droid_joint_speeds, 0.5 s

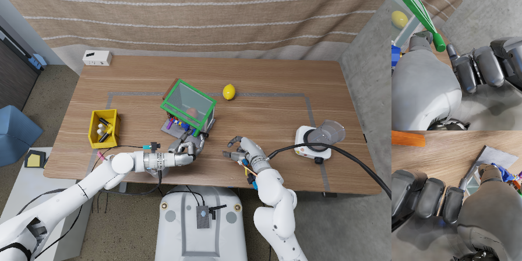R joints -81 -21 -17 -147 -52 -54 38, 410 -106 121, 12 58 -80, -78 55 28, 29, tips -55 -142 236, -52 -181 237, -26 -143 137, -5 -145 133, 14 -152 126. L joints 39 61 56 -107 153 29 32, 457 18 168, 89 -43 16, -44 -89 9, 31, tips -61 148 217, -60 189 218, -29 154 120, -8 155 117, 11 162 110. Camera 146 2 863, 42 2 -91, 2 -100 -2

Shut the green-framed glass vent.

[0.00, 0.00, 0.00, 0.00, 0.00, 0.00, 0.00, 0.67, 0.000, 0.000, 0.000, 0.000, 0.000, 0.000, 0.000, 0.000, 0.000, 0.000, 0.000, 0.000, 0.000, 0.000, 0.000, 0.13, 0.17, -0.02, -0.13, -0.11, 0.08, -0.08, 0.71, 0.001, 0.002, 0.000, 0.000, 0.000, 0.000, 0.000, 0.000, 0.000, 0.000, 0.000, 0.000, 0.000, 0.000, 0.000]
